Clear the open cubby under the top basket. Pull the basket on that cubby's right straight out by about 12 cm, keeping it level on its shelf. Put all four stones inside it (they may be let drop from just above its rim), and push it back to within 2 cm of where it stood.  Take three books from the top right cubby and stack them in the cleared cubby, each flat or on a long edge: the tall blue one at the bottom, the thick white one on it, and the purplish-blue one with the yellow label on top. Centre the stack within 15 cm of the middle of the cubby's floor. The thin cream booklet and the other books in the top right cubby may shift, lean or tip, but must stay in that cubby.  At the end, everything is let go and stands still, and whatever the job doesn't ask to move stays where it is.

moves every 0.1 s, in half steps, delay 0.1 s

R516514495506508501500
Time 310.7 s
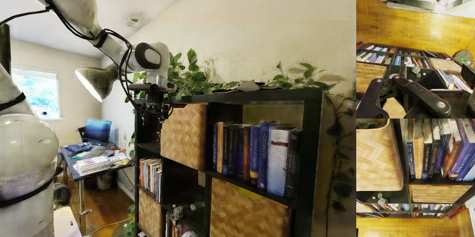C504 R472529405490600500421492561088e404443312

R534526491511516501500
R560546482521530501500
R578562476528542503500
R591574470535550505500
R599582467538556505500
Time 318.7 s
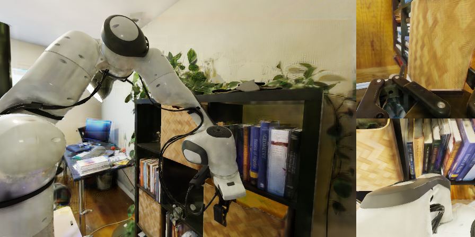C504 R548604376522594525566467567088e454463365

R433504446489496506500
R440500451491496505500
R446498456490494503500
R449496459491494502500
R450494460491494502500
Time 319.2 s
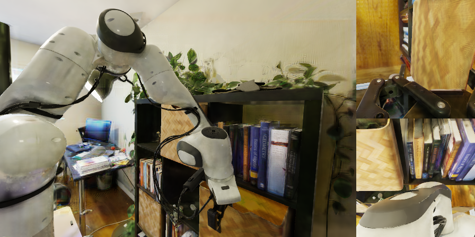C504 R543605371520595523568470567088e453460363

R451494462493494501500
R454492462493494501500
R456492464493492501500
R459492469493492501500
R465490472494492499500
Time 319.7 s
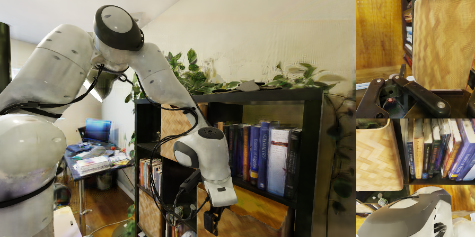C504 R539605368519596522569471566088e452459361

R468490477494492499500
R471490477494492499500
R472490479494492499500
R474490480494492499500
R476490483497494500500
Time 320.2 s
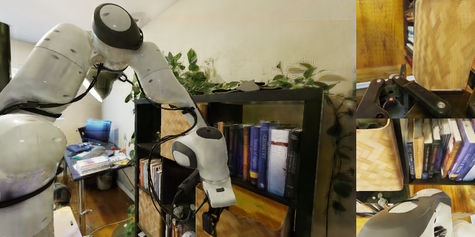C504 R538605366519596521568472567088e451458361

R483490488497494500500
R487490493
R493492498
R500494503
R505496503
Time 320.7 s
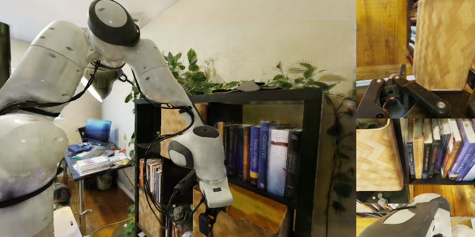C504 R535605364518596520567473570088e450457359

R507496502
R507498502
R507500502
R506500501
R506500501
R506500501
R506500501
R506502501
R504502499
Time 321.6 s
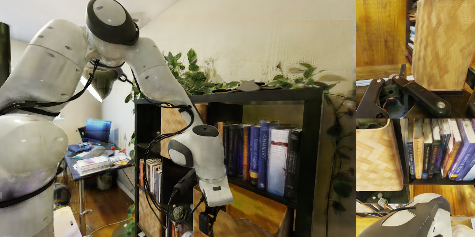C504 R535604365519596520566473570088e449456359

R503502500
R502504499
R502504499
R502504499
R502504499
R502488496
R502472493502504499500
R504446492503504497500
R499422493505506496500
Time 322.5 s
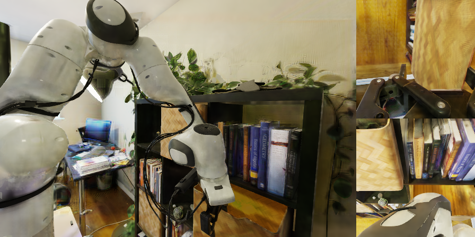C504 R536603364519596519566473570088e449456358

R497404513498496488500
R489396532495488481500
R485410561486474473500
R483428581481466469500
R472450589475460469500
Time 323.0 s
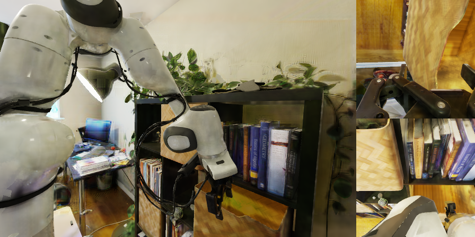C504 R541587365529595513558472577088e441449351

R466468589472456469500
R438488589472452471500
R418504586471448474500
R392524579472446479500
R375536575473444483500
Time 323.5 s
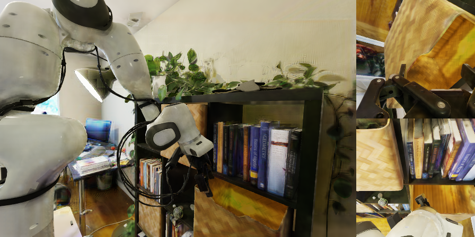C504 R532582384544590509526478594088e431448354

R371550573476442486500
R373556572476440489500
R388572580478438492500
R399586589479436494500
R426606593482438497500
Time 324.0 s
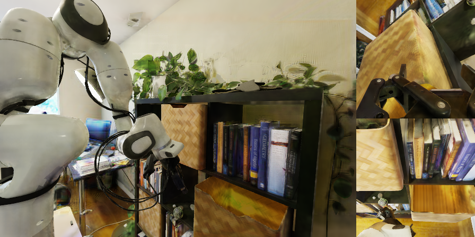C504 R507591401546588514487490599088e424451363

R449622593484442500500
R474636595487446503500
R489644601488448504500
R496652606489450506500
R496656613491450505500
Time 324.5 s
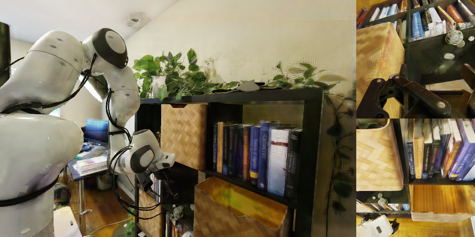C504 R496611419538590523451498587088e432463379

R496658616494452505500
R494658617495454504500
R500648608498464501500
R503636600500474500500
R505618586505488496500
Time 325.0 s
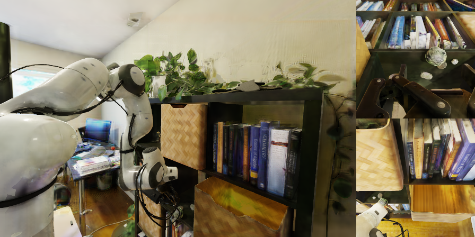C504 R494636437528592527430500571088e443484392

R506604575506498495500
R508584561508504494500
R506570549506508495500
R502550537506506495500
R500536528505506496500
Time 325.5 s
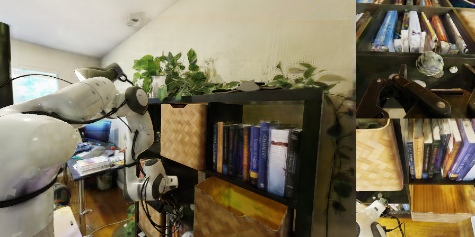C504 R495651448530591530428501570088e443501400

R499524518504506499500
R500514513
R502510509
R499508506
R500508503
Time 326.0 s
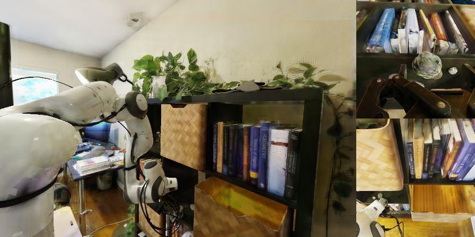C504 R495654450531590531429500571088e442505401

R500508503
R497508503
R495506504
R495504504
hold
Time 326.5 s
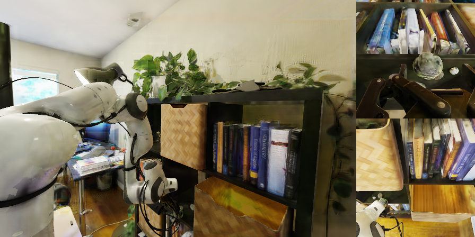C504 R495655451532590531431500572088e442506401

hold
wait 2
R513504510
R525510521
R541522531
R553536537
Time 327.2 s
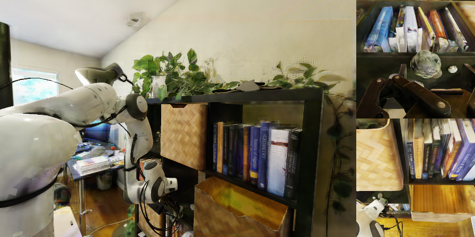C504 R496655453532589532430499572088e442508402

R548544531
R537548524
R524546514
R515544509496496501500
R511536507494496502500
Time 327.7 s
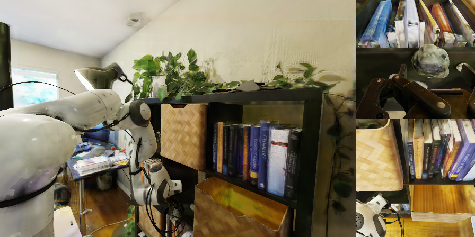C504 R503661458533589532432499573088e446515401

R509528505494496502500
R508520504
R508514501
R509510498
R507508497
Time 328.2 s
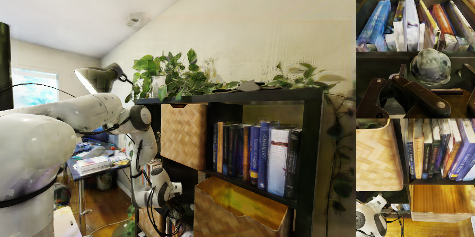C504 R503665459533589532431500572088e446519402

R507506497
R505506496
R505504496
hold
hold
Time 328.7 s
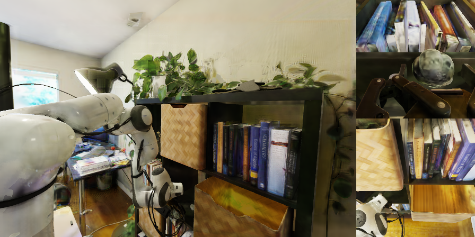C504 R504666459532590531431500572088e447519401

hold
hold
R497498500
hold
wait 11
R499498498500500500460
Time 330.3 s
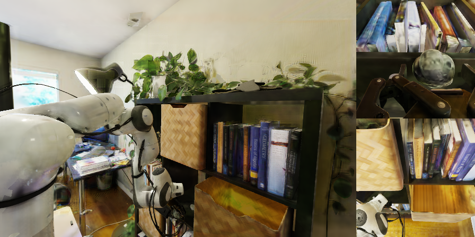C504 R504666459531590530430500572088e448519401

R499498498500500500460
R499498498500500500460
R499500498500500500460
R499500498500500500460
R499500498500500500460
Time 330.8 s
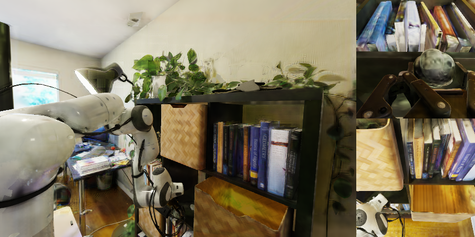C504 R504666459531590531430500572066e448519401

R499500498500500500460
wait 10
R490482490
R479466481
R467436462500498500490
R460410447498494501490
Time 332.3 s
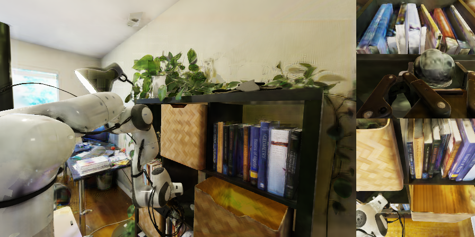C504 R502665457531590530430500571066e448516400

R464384429495490504490
R471364416494484505490
R485346412494486505490
R498336412495490504490
R513326417497496503490
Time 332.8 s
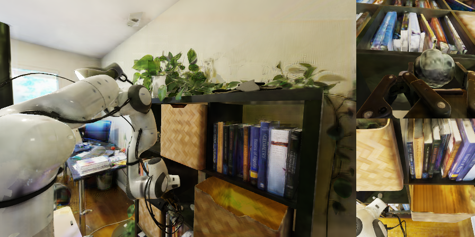C504 R496647446526592529426500567066e447496396

R521322421498500501490
R528320426497504500490
R532320428499508498490
R536320430499508498490
R537320434500508497490
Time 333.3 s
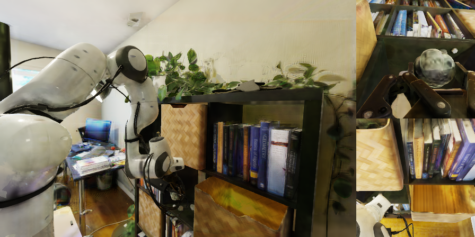C504 R501618434526592528427500569066e447469378

R540320435500508497490
R543318435500510497490
R556328426502512496490
R567338420505514496490
R591378406505520493490
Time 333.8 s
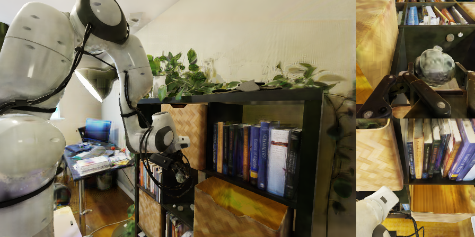C504 R508589422529592526433500574066e440450353

R608416398505524493490
R615462400505524493490
R620494406505524493490
R612510425505522493490
R607516442507520492490
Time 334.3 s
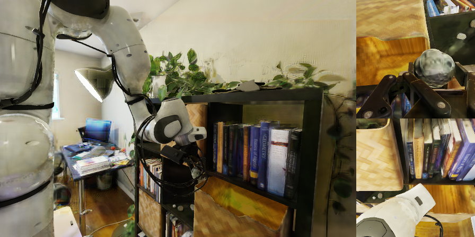C504 R526578402535591523444500583066e436445340

R596514463507516492490
R588512478507512492490
R575506491505508493490
R563500498505506493490
R552496507505504493490
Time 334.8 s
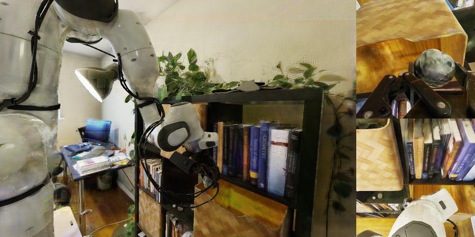C504 R535581392538590521452500588066e442447341

R544494510505502493490
R538492513505502493490
R537492511504502492490
R537492511502502493490
R537492511503502495490
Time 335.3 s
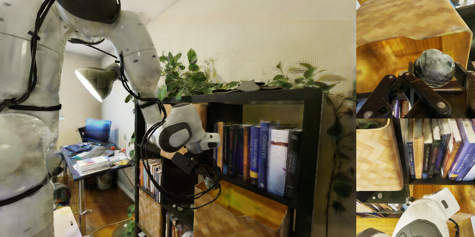C504 R537581392539590521452500588066e443448341

R532496511
R523498507
R513500503
R506502501
R499500498
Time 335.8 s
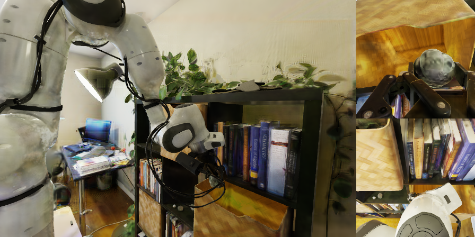C504 R542580394541589522453500588066e445449342

hold
R496496498
R496496498
R496496498
R496496498
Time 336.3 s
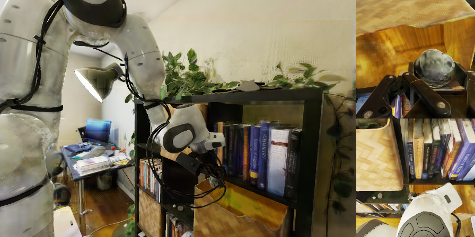C504 R542581394541589522453500588066e446449342

R496496498
R496496498
R496496498
R496496498
R496496498
R496498498
R496500498
R496500498
R496500498
hold
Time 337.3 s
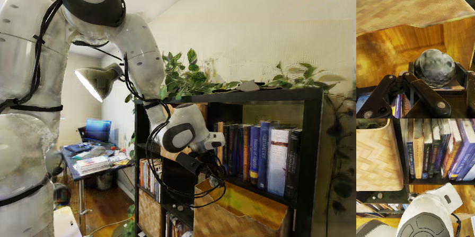C504 R542580394541588522453500588066e445449342

R497500500500500500522
R499498498500500500522
R480494516498498501500
R461492531497494503496
R427490556495488507488
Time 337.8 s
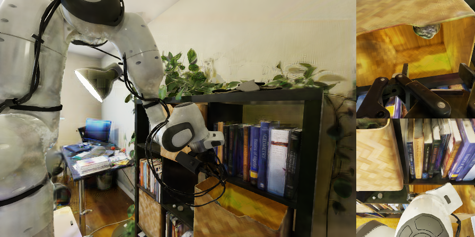C504 R541579394541588522452500588084e444448342

R402488573495486509483
R383488587494484512495
R373492592493482513500
R377520589492482512500
R385548587492484509500
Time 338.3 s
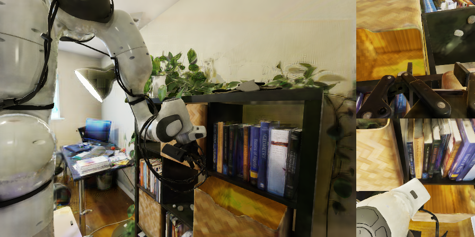C504 R522577411534591525441500581069e437446343

R408592574492488506500
R429628568494490505500
R449654564497490503500
R462672564497490500500
R470678568497490500500
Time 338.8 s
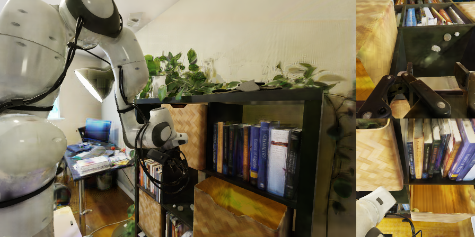C504 R503590424528592526433499575069e438450353

R474680573496492498500
R476680578497492497500
R478678582499494496500
R483676588501496494500
R489676591502500493500
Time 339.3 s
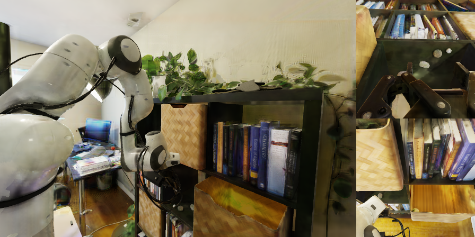C504 R494618436525593527429499570069e443468379

R498666599505506491500
R506658606508510488500
R519640610510516487500
R531624611513522484500
R538604601512522483500
